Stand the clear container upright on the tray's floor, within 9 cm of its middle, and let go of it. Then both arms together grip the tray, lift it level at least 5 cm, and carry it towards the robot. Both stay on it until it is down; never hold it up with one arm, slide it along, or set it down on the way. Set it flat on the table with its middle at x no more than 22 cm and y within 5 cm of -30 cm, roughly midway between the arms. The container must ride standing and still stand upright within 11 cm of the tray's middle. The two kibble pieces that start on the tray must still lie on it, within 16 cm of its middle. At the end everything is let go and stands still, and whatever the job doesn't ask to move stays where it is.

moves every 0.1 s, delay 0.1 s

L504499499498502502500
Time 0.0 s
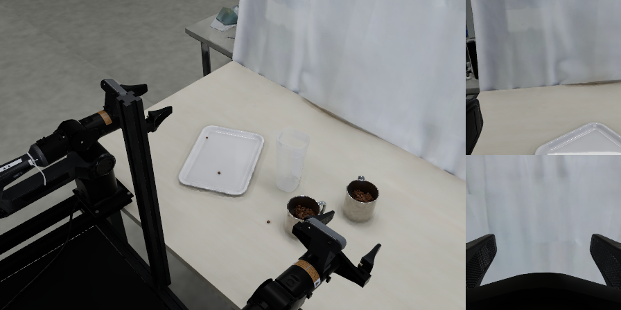C543 R556685394571509570430497571100 L450682497575502566565508425100

L509497498496504504500
L519494496492508507500
L528489494490512510500
L537488493489513512500
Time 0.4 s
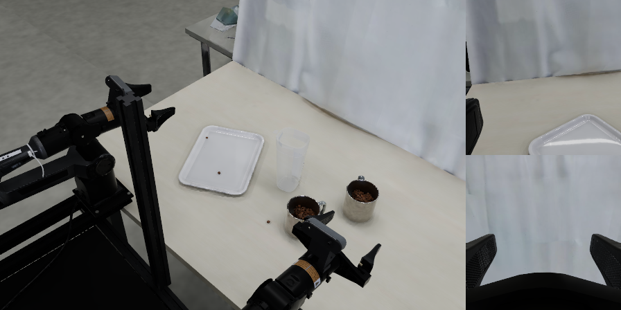C543 R556685394571509570430497571100 L454681497578510561561508421100

L541489494488514513500
L530493496492509509500
L531495495493508508500
L536496495493508510500
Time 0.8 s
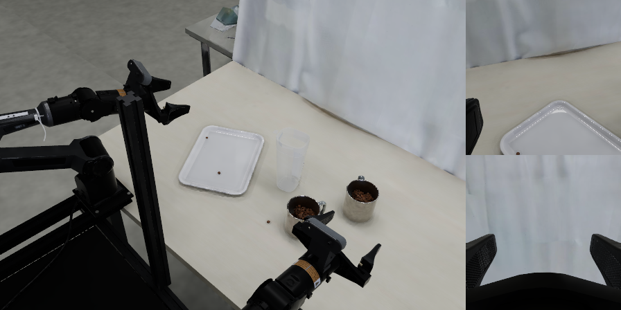C543 R556685394571509570430497571100 L465678495583527548548506413100

L536496495493508510500
L538497494494507510500
L540500493495507510500
L543501492495507510500
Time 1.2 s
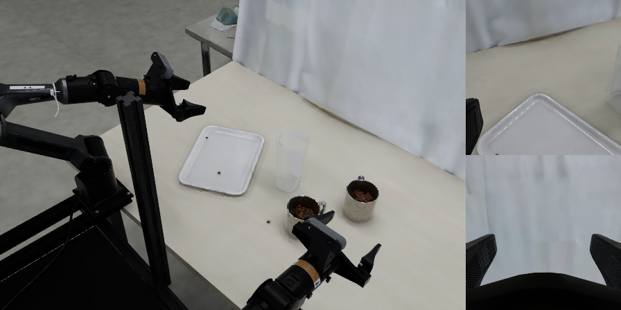C543 R556685394571509570430497571100 L476678494583541538539504408100

L544503492496506510500
L544505491496506510500
L544507490496506510500
L543509488497506509500
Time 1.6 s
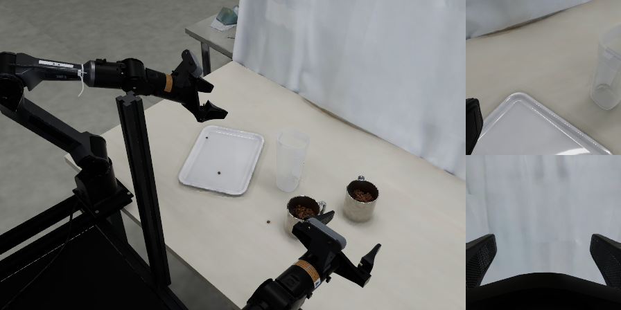C543 R556685394571509570430497571100 L491679491580553529532504405100

L543510487497506509500
L542512486497506509500
L542512485497506508500
L541514484496507508500
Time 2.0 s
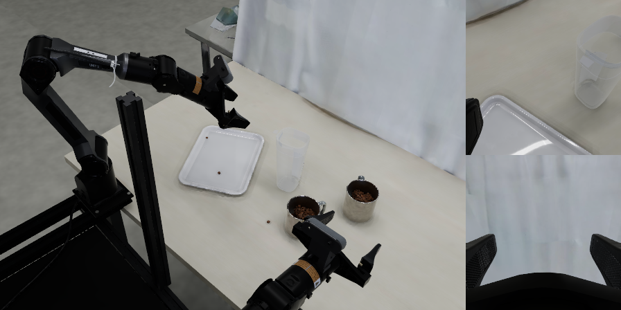C543 R556685394571509570430497571100 L505684488575563522525504403100

L538514484496506507500
L527510488497505505500
L522508488497504504500
L520507489497504503500
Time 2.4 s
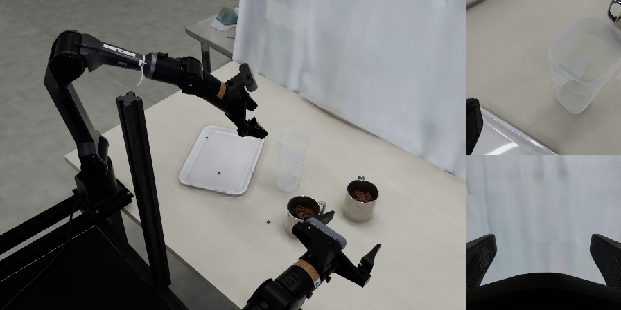C543 R556685394571509570430497571100 L516689484570569515519502402100

L520507489498504503500
L518506490498503502500
L515505491498503502500
L512503493498502501500
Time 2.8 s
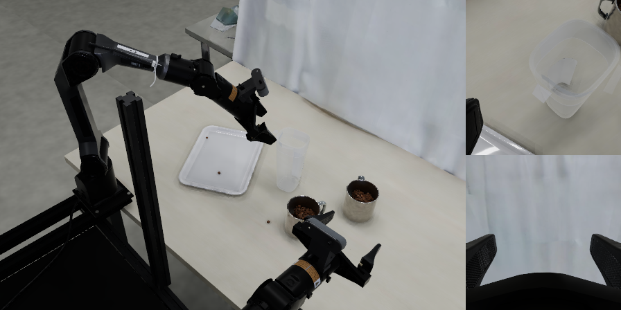C543 R556685394571509570430497571100 L521691482568572511516501401100

L511503493498502501500
L511503493499502501500
L511503493499502501500
L510502493499502501500
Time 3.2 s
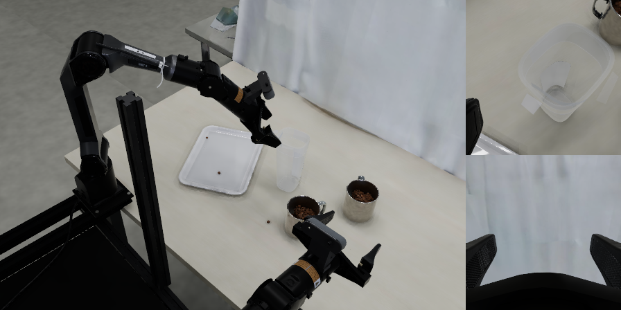C543 R556685394571509570430497571100 L524693480568573509514500401100

L507501495
L505500496
L504499496
L504499497
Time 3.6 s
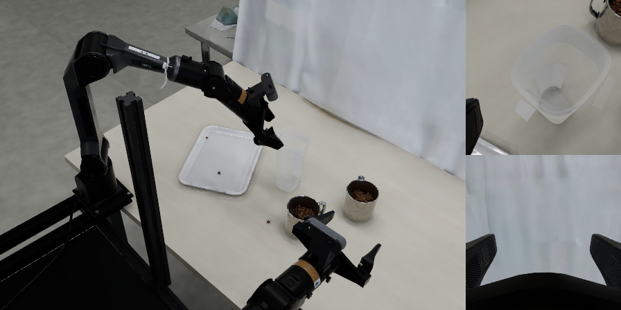C543 R556685394571509570430497571100 L525694480567574508513499401100

L503499497
L502500497
L501500498
hold
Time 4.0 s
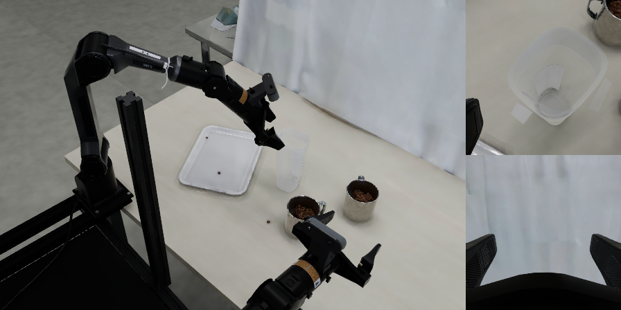C543 R556685394571509570430497571100 L526693479567574508513499401100

hold
hold
L510509501
L518516501
L521519501
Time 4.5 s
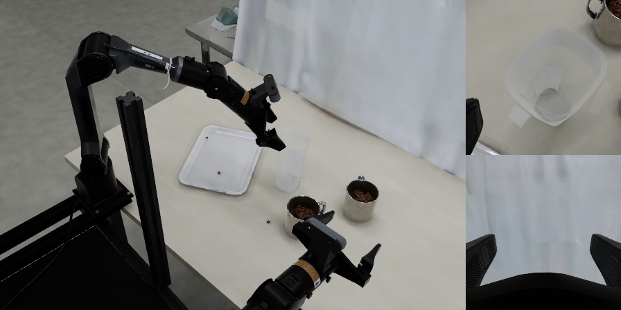C543 R556685394571509570430497571100 L527695479566575508513499401100

L516511501
L515506502
L515504502500500497500
L515505502
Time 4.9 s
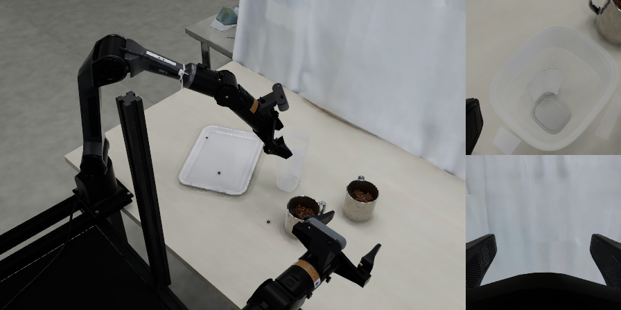C543 R556685394571509570430497571100 L532701479565576507512499401100

L513504502
L511503502
L510502502
L510502502
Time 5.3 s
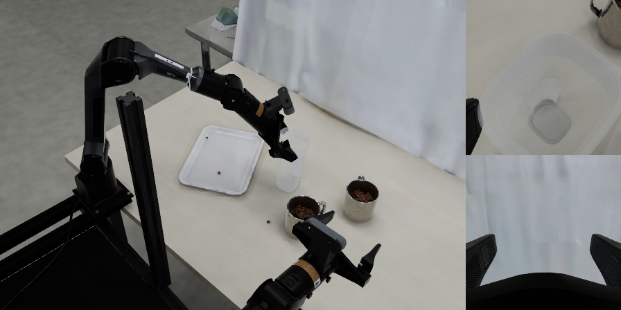C543 R556685394571509570430497571100 L535704479565576507512498401100

L510502502
L509501502
L507499501
L505497501
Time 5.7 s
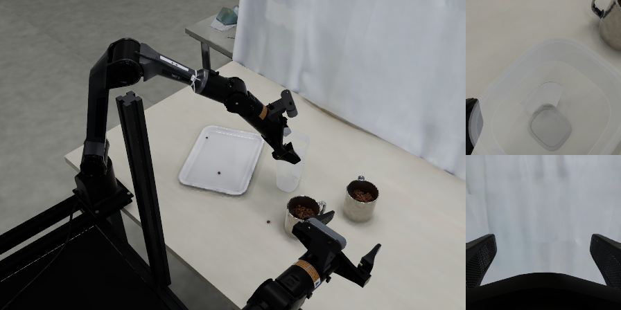C543 R556685394571509570430497571100 L537706479565576507512498401100

L504496501501500497460
L504495501501500497460
L503496501501500497460
L503496501500500498460
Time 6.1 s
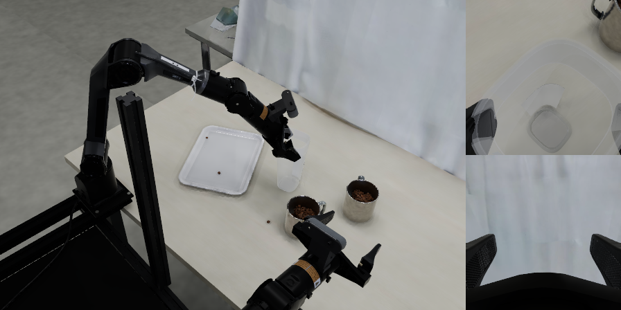C543 R556685394571509570430497571100 L537706479566575507512498401080

L502497501500500499460
L500498501500500499460
hold
hold
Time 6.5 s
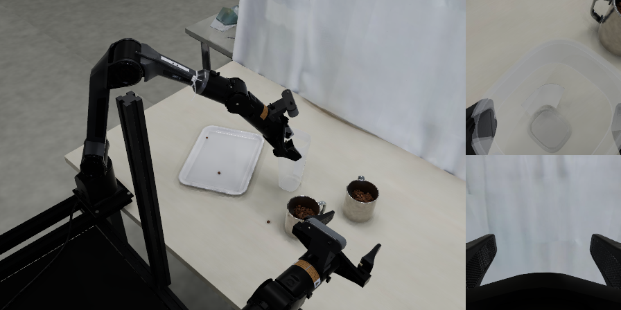C543 R556685394571509570430497571100 L538706479566575507512498401080

hold
hold
hold
L499492500
L499485500
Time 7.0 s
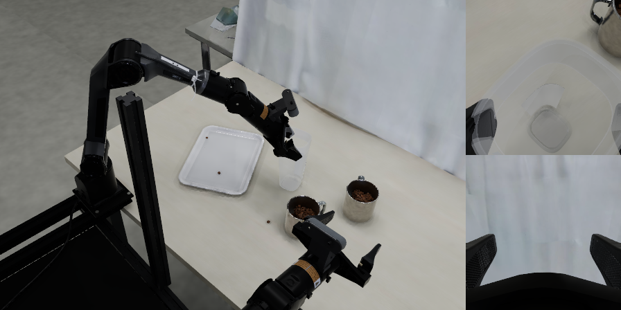C543 R556685394571509570430497571100 L538705479567574507512498401080

L490473505500497500490
L481464510500494500490
L471471517500490501490
L464483522500487501490
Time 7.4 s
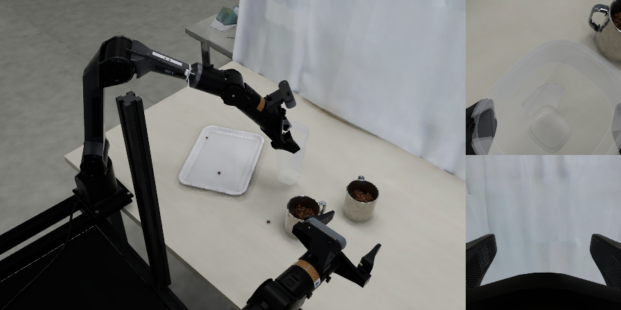C543 R556685394571509570430497571100 L535697480568573509515498401080

L465496522500488502490
L463502523500488503490
L461503523500487503490
L464502522500488502490
